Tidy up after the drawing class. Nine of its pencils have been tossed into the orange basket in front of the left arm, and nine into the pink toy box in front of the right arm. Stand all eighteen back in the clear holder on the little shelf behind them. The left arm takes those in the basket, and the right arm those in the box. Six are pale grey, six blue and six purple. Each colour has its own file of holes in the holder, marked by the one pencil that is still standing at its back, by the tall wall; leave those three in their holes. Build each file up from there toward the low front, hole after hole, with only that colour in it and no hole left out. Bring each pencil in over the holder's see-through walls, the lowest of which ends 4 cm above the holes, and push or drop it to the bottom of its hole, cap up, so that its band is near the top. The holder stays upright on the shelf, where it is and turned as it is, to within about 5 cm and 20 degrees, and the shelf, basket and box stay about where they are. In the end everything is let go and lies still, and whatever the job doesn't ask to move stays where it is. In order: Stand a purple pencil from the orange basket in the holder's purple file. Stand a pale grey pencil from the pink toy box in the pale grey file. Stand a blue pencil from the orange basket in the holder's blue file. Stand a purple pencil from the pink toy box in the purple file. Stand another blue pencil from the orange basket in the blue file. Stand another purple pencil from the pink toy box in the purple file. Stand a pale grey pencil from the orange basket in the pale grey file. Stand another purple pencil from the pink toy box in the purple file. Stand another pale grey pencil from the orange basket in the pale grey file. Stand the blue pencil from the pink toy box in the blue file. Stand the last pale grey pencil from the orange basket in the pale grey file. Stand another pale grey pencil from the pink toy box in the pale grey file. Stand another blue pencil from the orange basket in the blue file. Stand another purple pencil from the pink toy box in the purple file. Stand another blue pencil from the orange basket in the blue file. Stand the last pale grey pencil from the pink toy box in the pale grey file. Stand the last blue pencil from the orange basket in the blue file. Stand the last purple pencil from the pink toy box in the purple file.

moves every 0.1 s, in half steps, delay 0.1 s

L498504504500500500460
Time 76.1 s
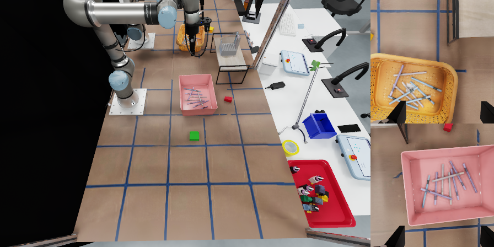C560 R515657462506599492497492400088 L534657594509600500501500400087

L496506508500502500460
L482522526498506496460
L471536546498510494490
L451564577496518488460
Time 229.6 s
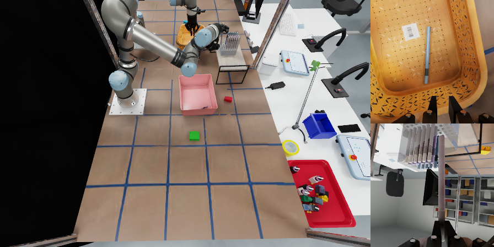C560 R564640510547526584412508547007 L517708588506600504593496464017

R581484607514502508493 L476584514506506506500
R557492575506500504493 L486560508
R535498546 L492536504
R518500526 L496520504
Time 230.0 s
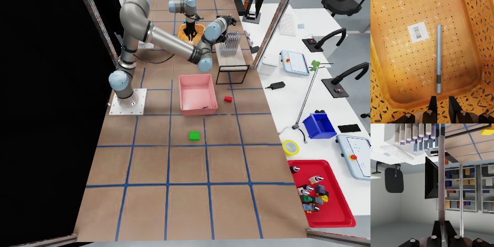C560 R575637524547521586412500548007 L514719590503600508592500460017

R510500512 L498510502
R504500506 L498504502
hold
hold
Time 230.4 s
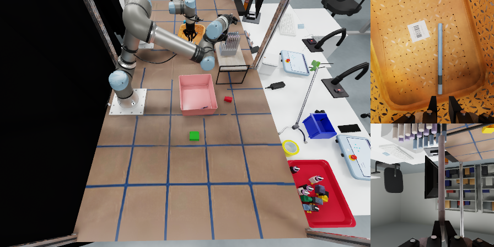C560 R577637526546521586412500548007 L513721590503600508592501460017

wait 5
R500504500 L500502500
R500508500 L502504500
R502526500 L502516502
R502542500 L502528502
R502572500 L502548504
R504594500 L500564506
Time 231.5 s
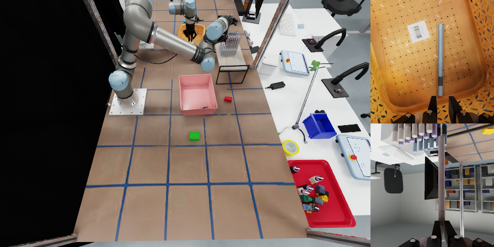C560 R577639527546521586412500548007 L514723591503600508592500460017

R506614500 L500576506
R508624500 L502582506
R506616500 L502576506
R504604500 L502568506
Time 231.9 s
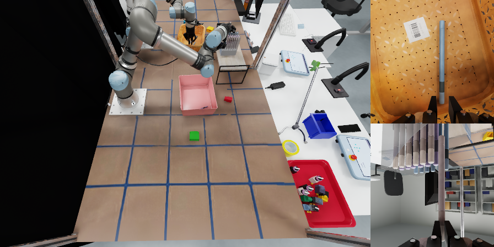C560 R578652527546521586412500548007 L514731592503600508592501460017

R502576500 L500552504
R500554500 L500538502
R500532500 L500524500
R500518500 L500514500
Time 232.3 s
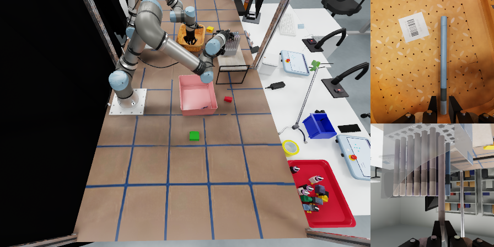C560 R579662527546521586412500548007 L514737592503600508592501460017

R500510500 L500508500
R500506500 L498504500
hold
hold
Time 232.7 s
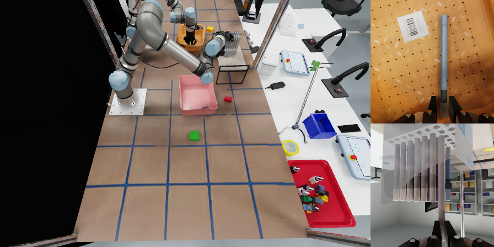C560 R579664527546521586412500548007 L514739592503600508592501460017

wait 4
R500500500 L502502500
R500502502
hold
R500504502 L502504500
R500506502 L502506500
R500506500 L502506500
R500508500 L502506500
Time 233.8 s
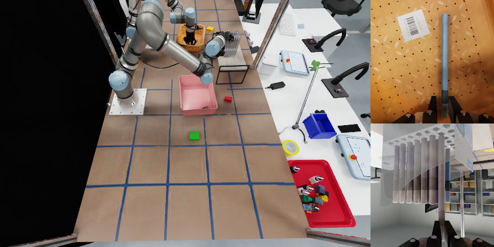C560 R579664527546521586412500548007 L514739592503600508592501460017

R500508500 L500506500
R500508500 L500508500
R500508500 L500506500
R500508500 L498506500
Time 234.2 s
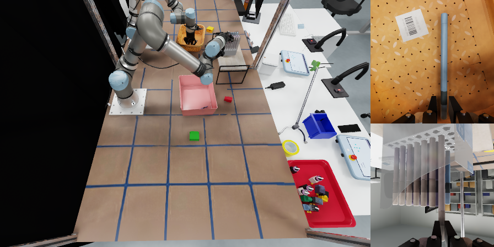C560 R579665527546521586412500548007 L514740592503600508592501460017

R500508500 L498506500
R500508500 L498506502
R500506500 L498506502
L500504502
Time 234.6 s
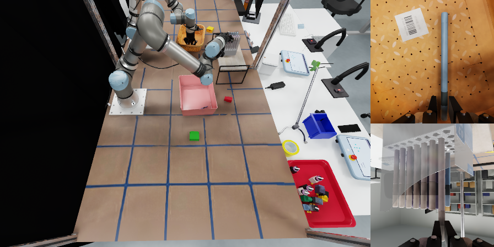C560 R579666527546521586412500548007 L514741592503600508592501460017

hold
hold
hold
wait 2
R500500500500500500514 L498500500500500500483
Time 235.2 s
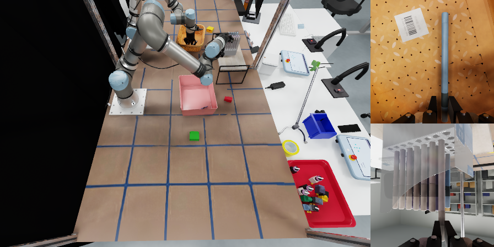C560 R579667527546521586412500548007 L514741592503600508592501460017

R500500500500500500511 L498500500500500500483
R500500500500500500511 L498500500500500500483
R500500500500500500511
R498498496500500500508 L500494498500500500493
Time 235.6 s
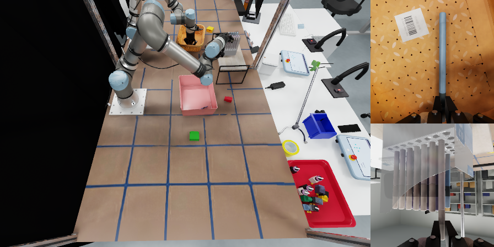C560 R579667527546521586412500548014 L514741592503600508592501460007

R496496492 L500490498500500500493
R486486474 L500464498500500500493
R477476454 L500440498
R463472419 L506396496
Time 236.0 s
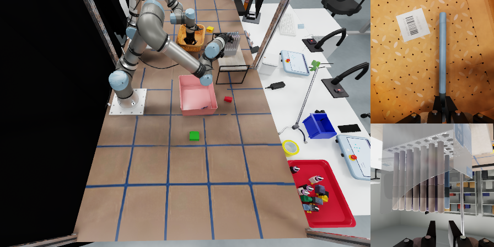C560 R578667526546521586412499547018 L514740593503600508592501460007

R450472389498500502500 L510362492500498498493
R440482361492502512500 L520334484492492492493
R436492341484502522500 L530314476486484484493
R434508333473504538500 L540310465472472474493
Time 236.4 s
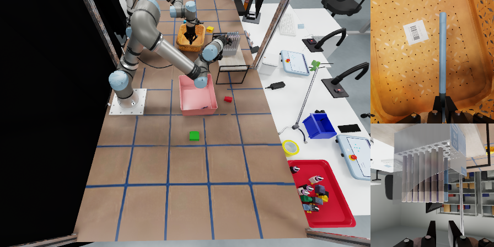C560 R574664516546522586412499548018 L515728592503600508592500460007

R434520331465504550500 L547310459460460465493
R434534335457508561500 L555318453443450457493
R432544335449510567500 L561324447433444453493
R430554335445514573500 L567332443423442453493
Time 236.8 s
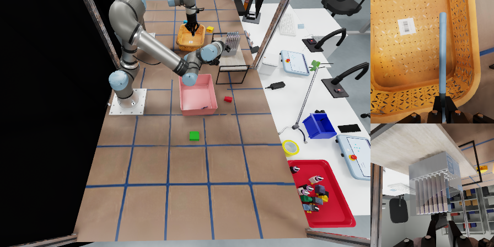C560 R567666494542542580415489551018 L521703587517598493596482477007

R430556335441516573500 L569338441417442455493
R432560339439518573500 L573342437411444459493
R436564341437520571500 L577344435407446463493
R440568345435524567500 L581348431402450467493
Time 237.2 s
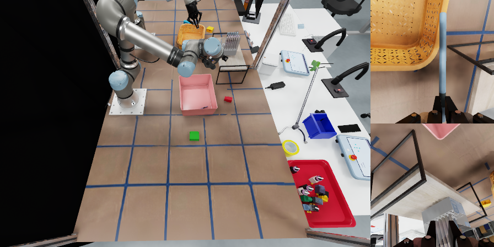C560 R559674475530571564424478560018 L529684580539586469592462510007

R444572345433526565500 L583350429398454471493
R448580349431530561500 L587356425396460475493
R450586353431530557500 L589362421392464479493
R454594357429532553500 L593370417392472483493
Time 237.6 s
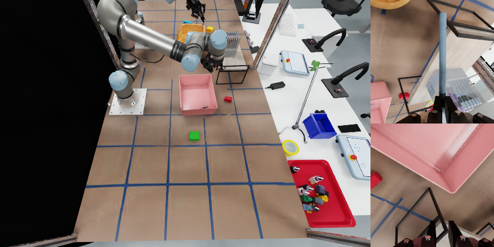C560 R553683456513591539437477574018 L540666571558562447581462545007

R454600361429532549500 L597376413390478486493
R456612367435530541500 L605382405398484487493
R458622373440526535500 L611388396406492489493
R462634387456520525500 L618406388428496493493
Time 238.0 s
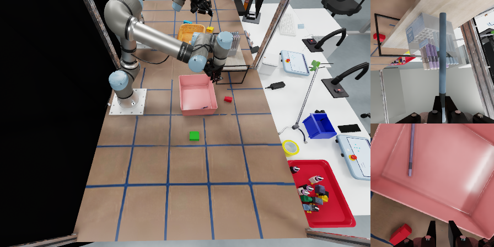C560 R547696439495599510452489587018 L553651561569530434572482567007

R465644400468514518500 L624420382446500495493
R473634424480508510500 L617444392466500496493
R477624444488504506500 L607462403480500498493
R486592464494502504500 L579478427490500500493
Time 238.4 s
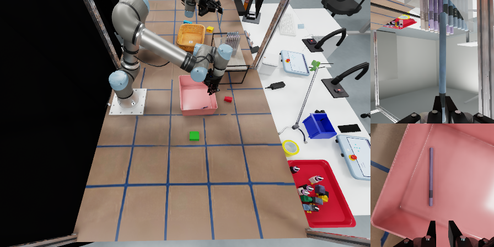C560 R543712427487599496458499591018 L568641548570511430571498571007

R490566480 L555488447
R494540488 L534494468
R496522494 L520496482
R498510496 L510498490
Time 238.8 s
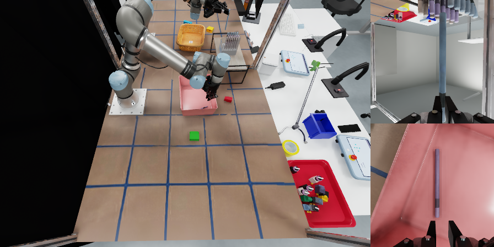C560 R541721424486599494459500591018 L575639541570509429571500571007

R500504496 L506498494
L502500496
hold
hold
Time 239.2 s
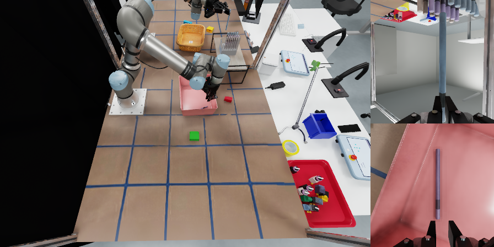C560 R541723424485599494459500591018 L576639541570509429571500571007

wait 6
R500502502 L500502500
R498504500 L500506500
R498516500 L500524500
R496528500 L500542500
R492548498 L502572500
R490564496 L504596502
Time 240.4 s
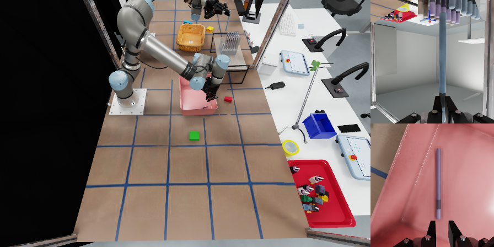C560 R541724424486599494459500591018 L576641540570509429571500571007

R488576494 L506614502
R486584494 L508624502
R488578494 L506616502
R488570494 L506604502
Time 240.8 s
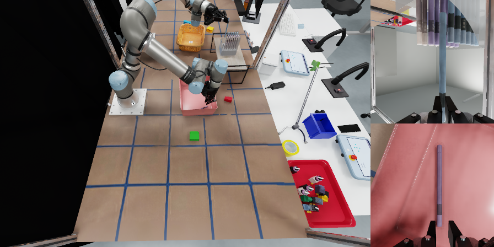C560 R540732423486599494459500591018 L577653540570509429571500571007

R490552496 L502576502
R492538498 L502554502
R494524498 L500532502
R496514498 L500518502
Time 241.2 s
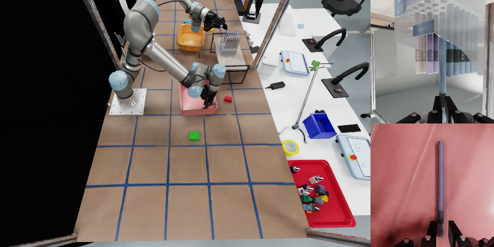C560 R539738423486599494459500591018 L578663540570509429571500571007

R498508498 L500510502
R498506500 L500506502
R498504500
hold
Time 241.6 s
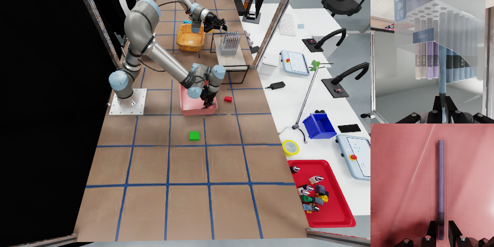C560 R539739423486599494459500591018 L578665540570509429571500571007

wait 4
R500500500 L500500498
R500502500 L500502498
R500504500 L500504498
R500506500 L500506498
R498508500 L500508498
R498508500 L500508498
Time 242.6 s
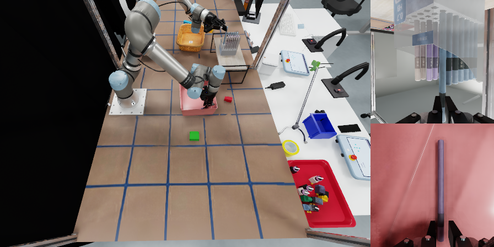C560 R539740423485599494459500591018 L578666541570509429571500571007

R498508498 L500508498
R500508498 L500508498
R500506498 L500506498
R500506500 L500508498
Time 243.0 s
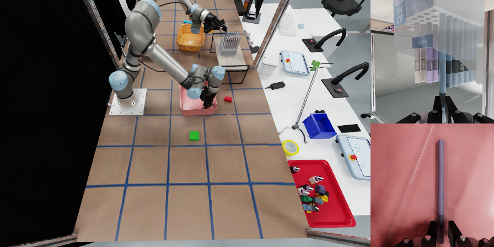C560 R539741423485599494459500591018 L578667541570509429571500571007

R500508500 L500508498
R498508500 L500508498
R498506500 L500506498
L498504498
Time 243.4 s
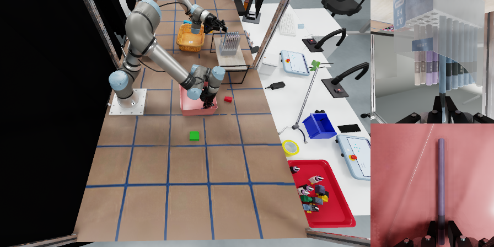C560 R539742423485599494459500591018 L578668541570509429571500571007

hold
hold
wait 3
R502500500500502500482 L500500500500500500514
R502500500500502500482 L500500502500500500510
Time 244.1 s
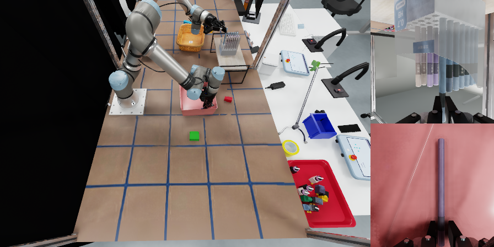C560 R538742423485599494459500591018 L577668540570509429571500571007

R502500500500502500482 L502500502500500500510
L502500502500500500510
R500496500500500500490 L500498502
R500490500500500500493
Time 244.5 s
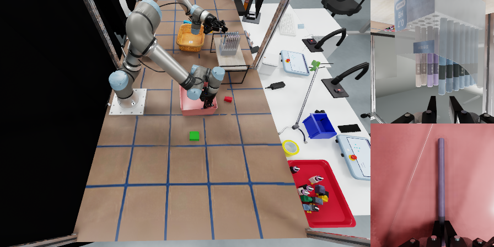C560 R538742423485599494459500591007 L577668540570509429571500571017

R500468500500500500493 L496496506
R500444500500500498493 L492494508
R502406504 L486492514
R504374508 L482488518
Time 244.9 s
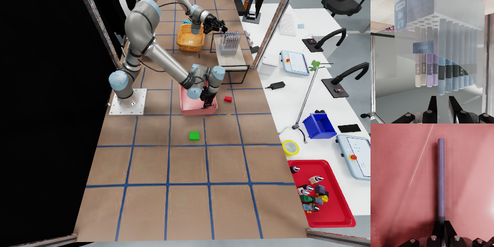C560 R538740423485599494459500591007 L577668541570509429571500571017

R508348522504498498493 L478486522
R512332534508496496493 L474486524
R519326554516492492493 L472484526
R521324566524488488493 L472484526
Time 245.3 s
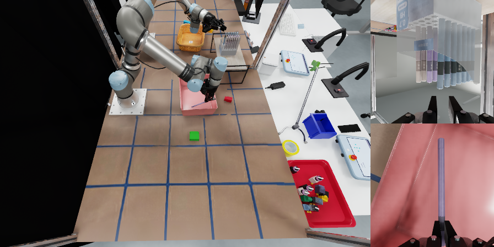C560 R539723424486599495459499591007 L575667543570509429571500571017

R525330580536482482493 L470484526
R529334590546478475493 L470484528
R533342598554474469493 L470484528
R535348604557474463493 L470484528
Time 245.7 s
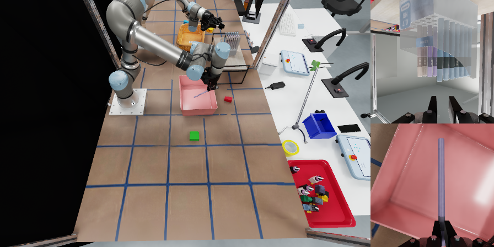C560 R542703433492599508453489588007 L572665547570509429571500571017

R538354609561472459493 L470484528
R540358613561472455493 L470484526
R542362619561472451493 L470484526
R544366621559472449493 L472484526
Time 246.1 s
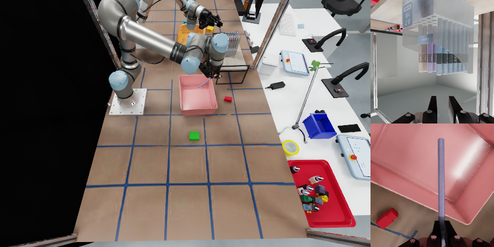C560 R547686446505594533441477578007 L568664550570509429571500571017

R544370627559474447493 L472484526
R544376629557476445493 L472484528
R546382633557478443493 L470484528
R546386635555480441493 L470484528
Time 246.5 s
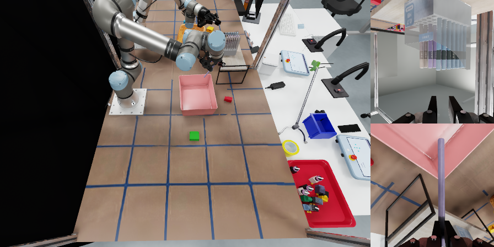C560 R553671461520580556428473564007 L565662553570509429571500571017

R548390639555482439493 L470484528
R546394643553482437493 L470484526
R546400647553484435493 L470484526
R546406651551486435493 L470484526
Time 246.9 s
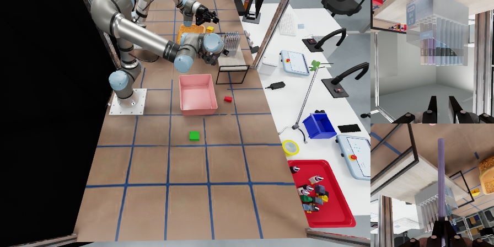C560 R559658478532559574418479553007 L562661557570509429571500571017

R546414655547490439493 L470484526
R544418659543492443493 L470484528
R542426667537492451493 L470484528
R542434673531494460493 L470484528
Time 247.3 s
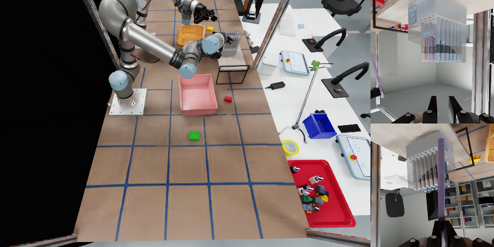C560 R567647495542533585412491547007 L558659560570509429571500571017

R544444677524496470493 L472484526
R544456677516496478493 L472486526
R540470657510498486493 L476488522
R536480636506498492493 L478488520
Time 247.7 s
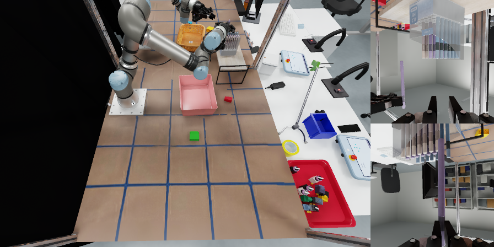C560 R573641515544519588411498545007 L555657563570509429571500571017

R527488600 L484492514
R519494570 L488494510
R511496544 L492496506
R504498524 L496496502
